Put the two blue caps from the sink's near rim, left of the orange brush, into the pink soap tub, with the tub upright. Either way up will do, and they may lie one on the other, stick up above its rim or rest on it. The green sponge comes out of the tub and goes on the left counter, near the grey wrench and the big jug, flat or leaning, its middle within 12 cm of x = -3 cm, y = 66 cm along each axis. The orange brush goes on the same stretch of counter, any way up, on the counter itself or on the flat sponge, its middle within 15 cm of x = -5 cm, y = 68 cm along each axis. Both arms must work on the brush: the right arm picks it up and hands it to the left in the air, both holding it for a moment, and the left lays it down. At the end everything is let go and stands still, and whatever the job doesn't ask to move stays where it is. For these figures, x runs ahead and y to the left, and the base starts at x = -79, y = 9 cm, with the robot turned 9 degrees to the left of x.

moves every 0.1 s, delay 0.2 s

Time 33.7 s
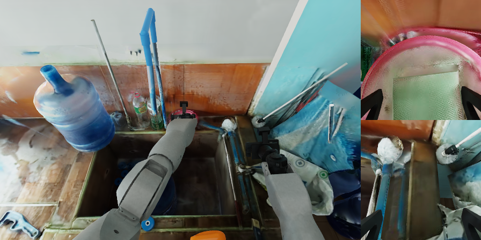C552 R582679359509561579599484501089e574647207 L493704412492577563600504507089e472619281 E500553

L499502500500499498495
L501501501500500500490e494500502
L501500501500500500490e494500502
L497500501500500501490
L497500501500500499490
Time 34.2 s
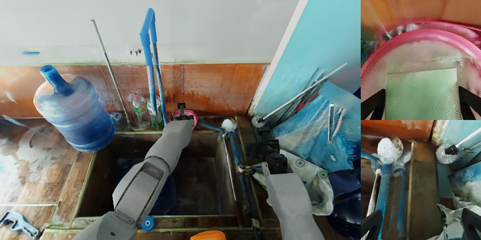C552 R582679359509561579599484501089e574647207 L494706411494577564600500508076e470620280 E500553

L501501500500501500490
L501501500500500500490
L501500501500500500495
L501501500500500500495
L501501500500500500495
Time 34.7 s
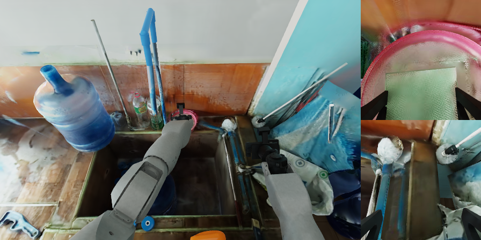C552 R582679359509561579599484501089e574647207 L492706411494577563600500509070e469620280 E500553

L501500500500500500505
hold
L500491500
L499481500
L499466498
L498462493
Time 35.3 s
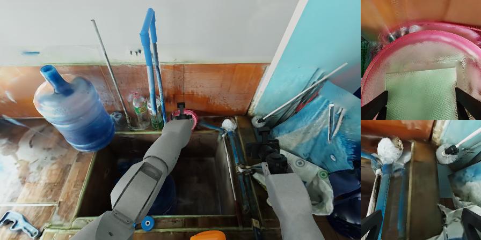C552 R582679359509561579599484501089e574647207 L493702411494577563600501508070e467622278 E500553

L498471472
L497486453501500500500
L497502432e474543434
L497508421500500500500e474542425
L496508415e476538420
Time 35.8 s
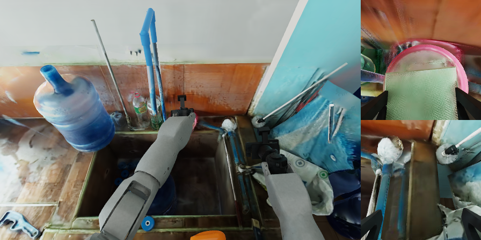C552 R582679359509561579599484501089e574647207 L493687398495576565600500508070e458633262 E500553

L496504411502500500500e478534415
L498503407e480530410
L498503401e482526405
L493502397e481521401
L487503392501499501500e481516395
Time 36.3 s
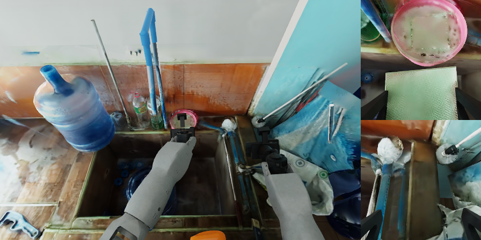C552 R582679359509561579599484501089e574647207 L494688374496575566600499508070e452643239 E500553

L476503392501498501500e477510392
L467503391501497501500e473503388
L449503397501495501500e468497391
L434503403501494501500e462490394
L417503417501493501500e459486405
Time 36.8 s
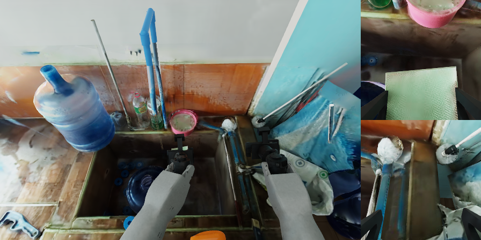C552 R582679359509561579599484501089e574647207 L489689346495575566600499509070e445647212 E500553

L404503430500492501500e456483417
L395504448500491501500e455482435
L393504465500491502500e456483453
L398504481499491502500e459485472
L415505495499493502500
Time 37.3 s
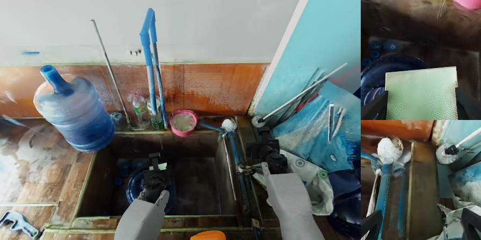C552 R582679359509561579599484501089e574647207 L456690327489574566598498520070e433643190 E500553

L435503505500495501500
L439502507500495500500
L434503506499495500500
L428505505499494501500
L428503505500494502500
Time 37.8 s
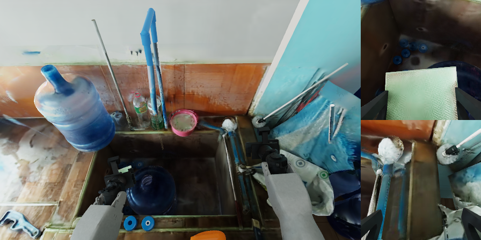C552 R582679359509561579599484501089e574647207 L420692326482576563595498530070e418638185 E500553

L433504505499494501500
L433504506499494500500
L431503507500494501500
L430502507500494501500
L430502506499494501500
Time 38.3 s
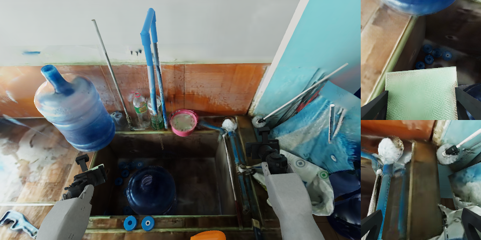C552 R582679359509561579599484501089e574647207 L386694329475576560592499540070e408635190 E500553

L430502506499494501500
L429501507500494501500
L429502508500494501500
L429503507500494501500
L433506507500494500500
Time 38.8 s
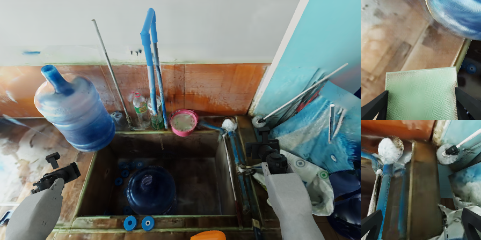C552 R582679359509561579599484501089e574647207 L354697332469577556587500548070e398631200 E500553

L437508507500494500500
L452519506500495501500
L464528506500497501500
L484535504
L496536501
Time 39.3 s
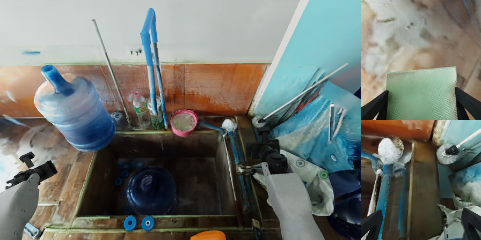C552 R582679359509561579599484501089e574647207 L326703335464576554583500556070e392627212 E500553

L500527501
L502522501
L501512501500499500519
L500504502500499500519
L501501501500500500513
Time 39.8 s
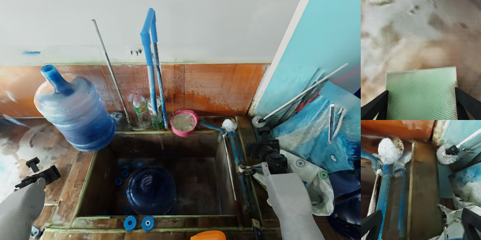C552 R582679359509561579599484501089e574647207 L325716334464577552583500556075e394628220 E500553

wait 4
L501502500
L501502500
hold
hold
L502491496
L504482493
L509468489
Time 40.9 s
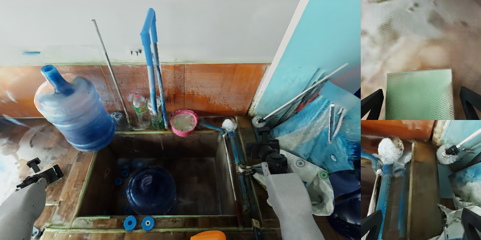C552 R582679359509561579599484501089e574647207 L326715335464577553583500556088e394628218 E500553

L512465480500501501500
L520468476500504501495
L517483482499505500495
L522486479498506500490
L535489470499510500490
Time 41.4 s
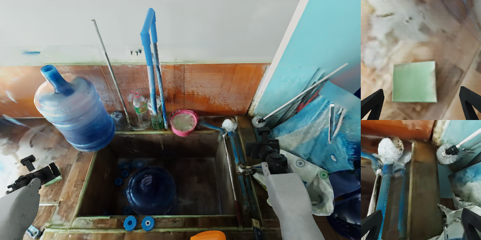C552 R582679359509561579599484501089e574647207 L334699329466576555585499553083e392627203 E500553

L555488469501516500492
L559499460499518500500e499486442
L543503466498514501500e500489457
L546503466499514501500e500487458
L531501479500509500500
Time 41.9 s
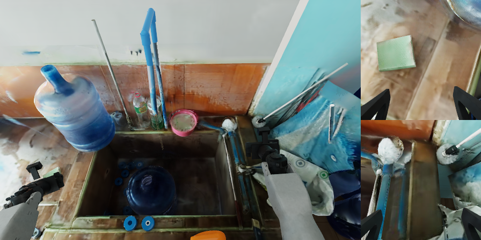C552 R582679359509561579599484501089e574647207 L352696317477577559593500536072e391622185 E500553

L536501476499511500500
L546500472500514500500
L560498466500518500500
L559504459498518500500
L559504460498518500500e500480466
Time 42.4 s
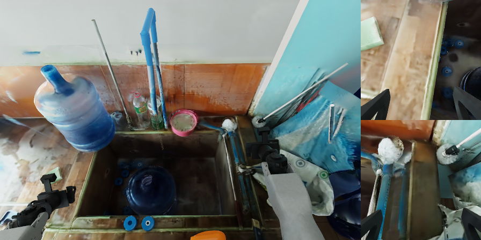C552 R582679359509561579599484501089e574647207 L373694306491576565599499515072e390615170 E500553

L556501462499518501500e503482469
L559500464500517500500
L559501463500517499500
L560501462499518499500
L556500462499518501500e499482481
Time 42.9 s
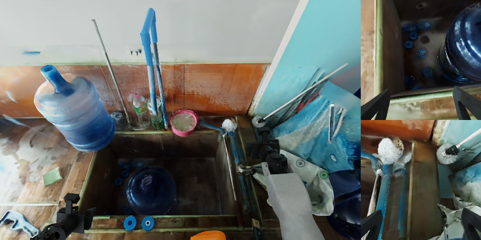C552 R582679359509561579599484501089e574647207 L403695288510576564599500484072e390605156 E500553

L552501469500516501500e502490486
L550505474500514499500
L539516487499510498500
L525521501500506500500
L511520514e507522514
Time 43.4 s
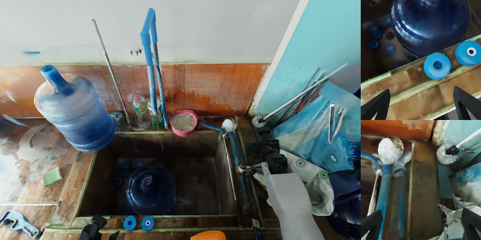C552 R582679359509561579599484501089e574647207 L429698271528578557591498459072e390601151 E500553

L504518517
L500511512
L500505505
hold
L500502498
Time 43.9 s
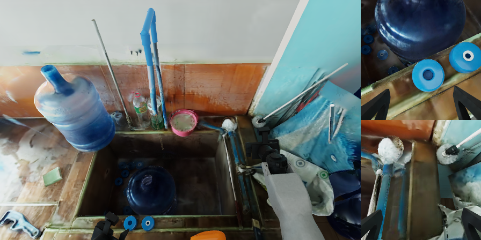C552 R582679359509561579599484501089e574647207 L431704277527577558590500457072e391607155 E500553

L500502499
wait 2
L506506505500503500500
L511512510500505500500
L513519513500506500500
L509518520501506501500
L504518516501504501500
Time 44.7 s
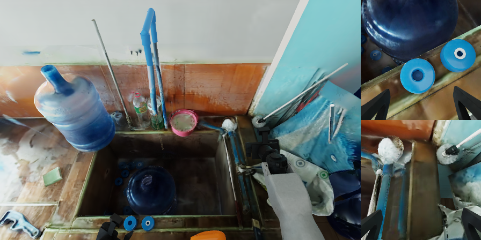C552 R582679359509561579599484501089e574647207 L438710277532577554587498451072e392610159 E500553

L499517511
L498517505
L500518501
L501512499499500500494
L500505501500500500494
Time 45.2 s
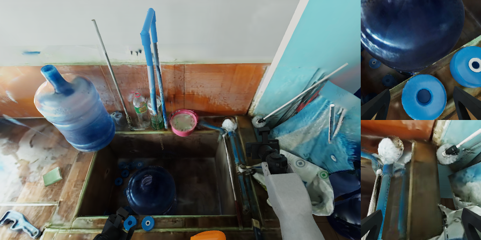C552 R582679359509561579599484501089e574647207 L437716282533577555586500449072e393615164 E500553

L499501502500500500489
L500501502500500500489
L500501502500500500489
L499501502500500500489
L499500501500500500494
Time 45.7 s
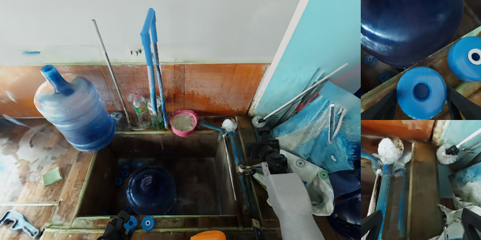C552 R582679359509561579599484501089e574647207 L437718280533577554586499449056e394615164 E500553

L500501500500500500494
L500501500500500500494
L499491499500500500505
L500479498
L501461497
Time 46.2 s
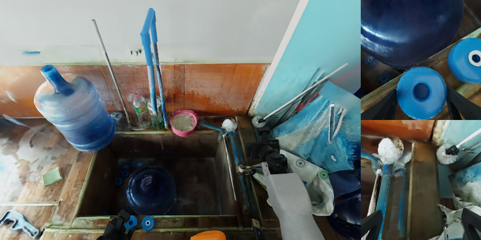C552 R582679359509561579599484501089e574647207 L438718281533577554586499449056e393614164 E500553

L500450493
L510446502500498500500
L522447512500495500500
L537465530501491499500
L548478545503489497500
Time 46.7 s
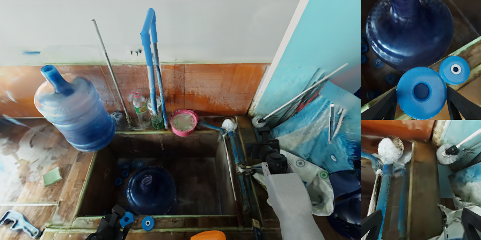C552 R582679359509561579599484501089e574647207 L439695282529578555588501452056e392611161 E500553

L552491554503487497500
L553493560503486498500e565560534
L554495562502486499500e571558541
L558496564502485499500e577555546
L559495569503485499500e582550552
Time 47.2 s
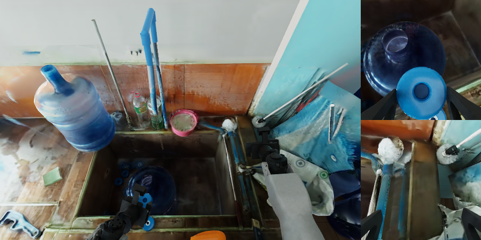C552 R582679359509561579599484501089e574647207 L461690303519576562595500470056e413629170 E500553

L561494572503485498500e586544557
L559493577502485498500e587538564
L558493581502485498500e587531571
L556491586501486499500e584524578
L553490590501487499500e579517584
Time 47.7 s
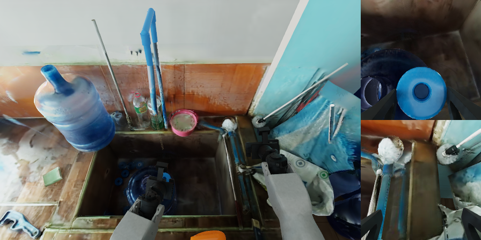C552 R582679359509561579599484501089e574647207 L477690324509575566599500486056e437643187 E500553

L546488594500488499500e568509590
L540488597500490499500e559502595
L532487600499491499500e546495600
L525487603499492499500e537488604
L519486608499493499500e529481609
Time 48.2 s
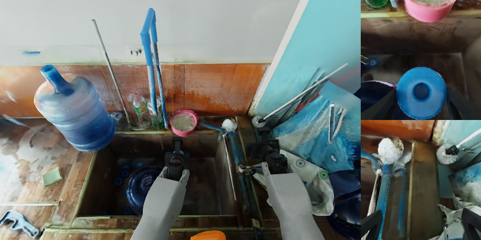C552 R582679359509561579599484501089e574647207 L490688353499575566600501500056e458647213 E500553

L515484613498494499500e525473615
L512488611499494500500e520467613
L510491609499495500500e516460613
L507501599499495500500e511459603
L503510588499496500500e508458594
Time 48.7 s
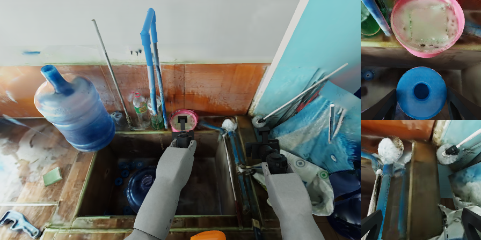C552 R582679359509561579599484501089e574647207 L494688379496576564600500506056e466643240 E500553

L502516573499497500500e505461580
L499520559e504465567
L497515541e502474547
L496507524e501484528
L498500510
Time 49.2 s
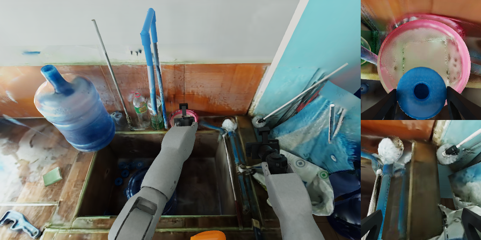C552 R582679359509561579599484501089e574647207 L495694401494577563600500509056e468634262 E500553

L501498502
L501503498
L501504497
L501504498
L501503499
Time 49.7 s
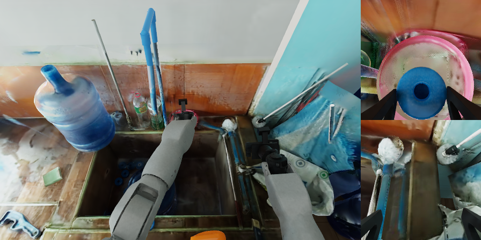C552 R582679359509561579599484501089e574647207 L495692405494576564600500510056e468630268 E500553

hold
hold
hold
L502506507
L503511513
L504515513
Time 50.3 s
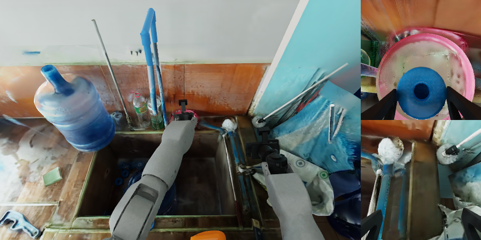C552 R582679359509561579599484501089e574647207 L495694405494577564600500510056e468629269 E500553

L504508515
L503506511
L502508507
L501511503e499493510
L500513501e498494509
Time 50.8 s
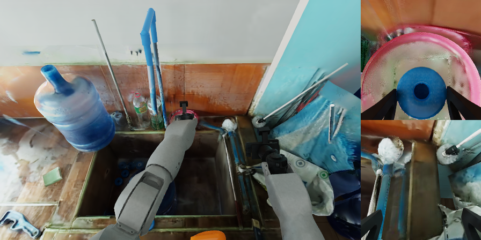C552 R582679359509561579599484501089e574647207 L496700410494577564600499510056e471624275 E500553

L497508501500500501517
L495502502500500501517
L495500502500500500512
L495501501
L495501501
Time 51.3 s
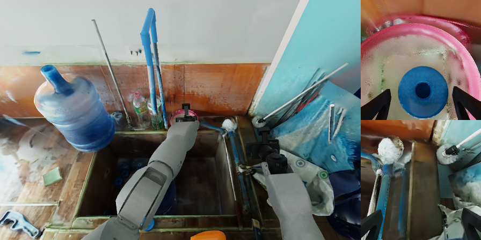C552 R582679359509561579599484501089e574647207 L499704408495577563600500508071e472622277 E500553

L495501501
L497501501
L498501500
hold
hold
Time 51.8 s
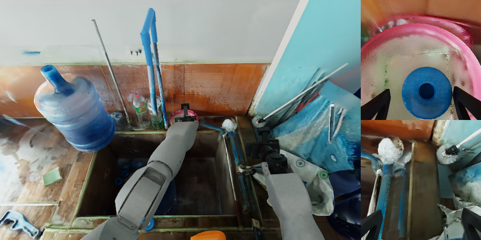C552 R582679359509561579599484501089e574647207 L498704408495577563600500509072e471623277 E500553

hold
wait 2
L501491496
L501482492
L501471485
L500474474
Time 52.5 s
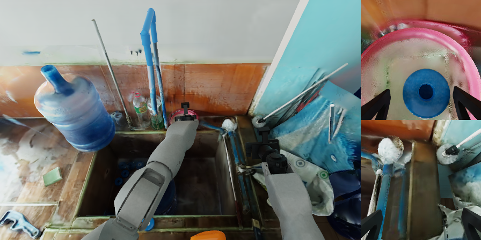C552 R582679359509561579599484501089e574647207 L498696408494576565600500508072e469627272 E500553

L500484457500501500506
L499493446500502500506
L497503433500503500500e471534438
L495509425e468532432
L491510421501503501500e468528428
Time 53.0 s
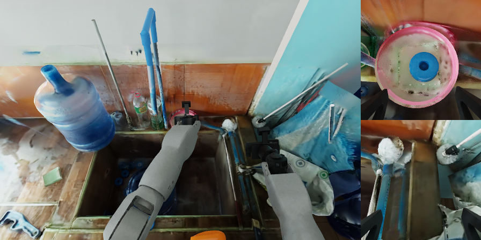C552 R582679359509561579599484501089e574647207 L498687392496575565600499507077e462637256 E500553

L494509418501504501500e471524425
L496508415501504501500e473520422
L494508411500503500500e472515419
L488508409e471510416
L485509407500502501500e469505414
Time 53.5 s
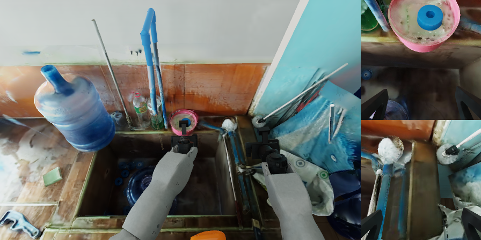C552 R582679359509561579599484501089e574647207 L495689364498574567600499504077e450645229 E500553

L481509406e468500412
L478508404e467494410
L473508403e466488409
L470508402e465482408
L466508401498500500500e464475407
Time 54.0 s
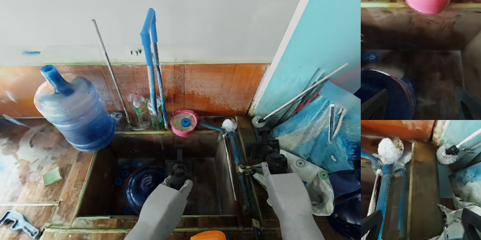C552 R582679359509561579599484501089e574647207 L490691334499574567600500501077e440646202 E500553

L460507400498499500500e462469406
L457507399497498500500e462462406
L455507396497498500500e461455406
L452508394497497500500e460447406
L450507391497497500500e458439407
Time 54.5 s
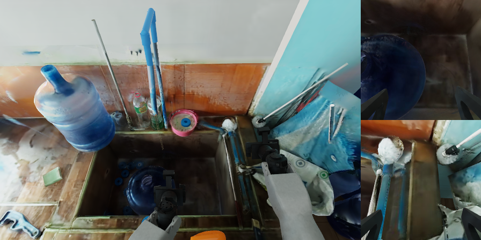C552 R582679359509561579599484501089e574647207 L479693307498575566600500503077e430638176 E500553

L449509393497497500500e456434413
L449510394497498500500e454430420
L455520413497498500500e460443440
L461529433497499500500e466457460
L471533457e476475480
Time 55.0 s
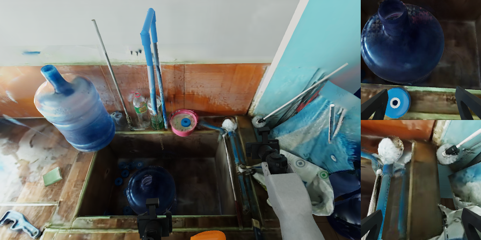C552 R582679359509561579599484501089e574647207 L465695282496576565600499507077e420626157 E500553

L484530483e488495499
L496517501
L502501510
L503499504
L502501500
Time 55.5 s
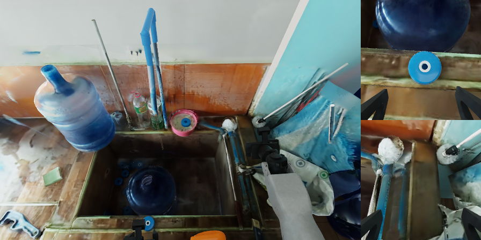C552 R582679359509561579599484501089e574647207 L456705273495577564600501507077e412618150 E500553

L502502498
L501502499
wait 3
L500506507
L500511515
L500518519
L499519525
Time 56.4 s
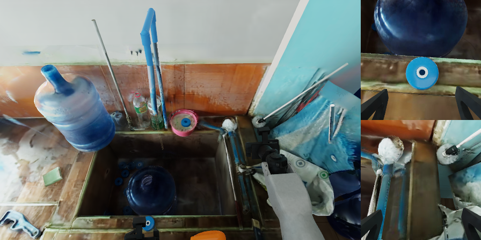C552 R582679359509561579599484501089e574647207 L457707274495577563600500507077e413621153 E500553

L498519518
L499519510
L500518504
L500518501
L500512500500500500494
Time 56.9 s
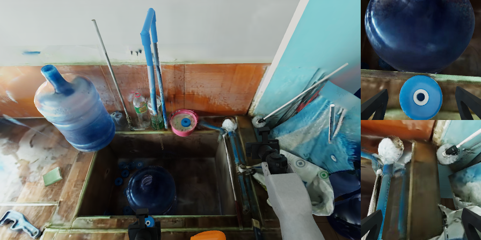C552 R582679359509561579599484501089e574647207 L456715282495577564600500508077e416626159 E500553

L499505501500500500494
L499501501500500501489
L499501501500500501489
L499501501501500500489
L500500501500500500489
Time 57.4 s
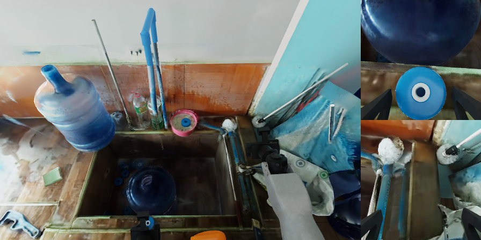C552 R582679359509561579599484501089e574647207 L456718281495577563600500507062e417627159 E500553

L499500501500500500489
L499501501500500500489
L499502500500500500494
L500501500500500500494
L499491500500500500494
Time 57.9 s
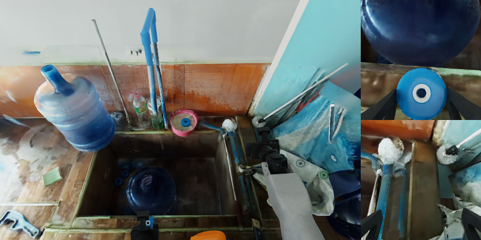C552 R582679359509561579599484501089e574647207 L456718281495577564600500508055e417627159 E500553

L500481499500500500505
L501464497
L500454494
L505448501
L512445511
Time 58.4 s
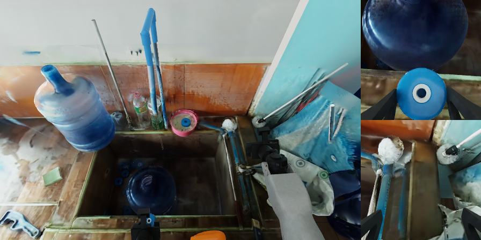C552 R582679359509561579599484501089e574647207 L458706281496577564600500507056e416626158 E500553

L524460530501502500500
L532473549503502499500
L535488560503501500500e540540543
L539494561503502499500e544539547
L539497561503502499500
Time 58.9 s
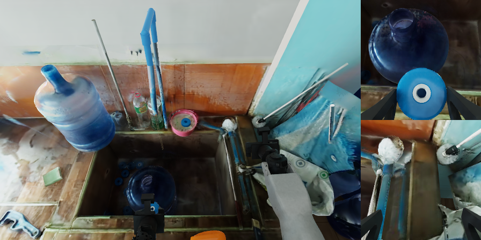C552 R582679359509561579599484501089e574647207 L467689295497577564600501504056e421630164 E500553

L538498561
L535497564e536526558
L534496566502501500500e536522561
L533493570e536519564
L532492571e535514566
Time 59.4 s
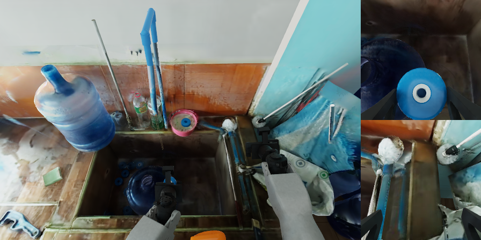C552 R582679359509561579599484501089e574647207 L483689320498575566600501503056e438643187 E500553

L526491573e533510568
L524490575e532505570
L520489576500499499500e531501572
L517488577500498499500e529496573
L512486579500497499500e527491575
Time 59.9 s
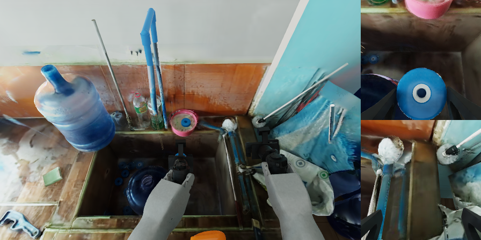C552 R582679359509561579599484501089e574647207 L493687349498575566600501502056e451647214 E500553

L509485580499497500500e524486577
L505484582499496500500e522481579
L503483584499496500500e521475581
L503489579499496499500e517472577
L502494575499497499500e515469574
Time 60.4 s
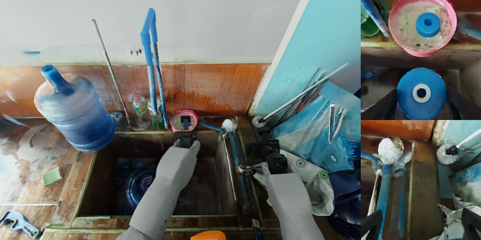C552 R582679359509561579599484501089e574647207 L497684377495576565600502506056e460643241 E500553

L501505563e510470563
L500514552e507472554
L497518537e503478539
L498518521
L499509509
